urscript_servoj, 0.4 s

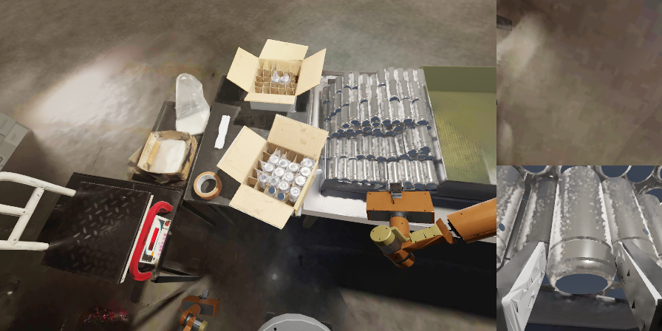R joints 49 84 -40 -102 42 101 115, 780 -237 82, 85 -28 -45, -6 -89 44, 32. L joints 73 99 -94 -81 8 44 -16, 295 458 -410, 11 -1 -99, 1 -100 1, 84. Camera 485 132 801, 41 16 -90, 12 -99 -12
servoj([0.8615, 1.4736, -0.7049, -1.7730, 0.7307, 1.7626, 2.0125]) # right
rq_move(157) # right
servoj([1.2768, 1.7236, -1.6491, -1.4165, 0.1474, 0.7713, -0.2726]) # left
rq_move(0) # left

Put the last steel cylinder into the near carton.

servoj([0.9137, 1.4789, -0.6616, -1.7849, 0.7882, 1.7658, 1.9885]) # right
rq_move(255) # right
rq_move(1) # left
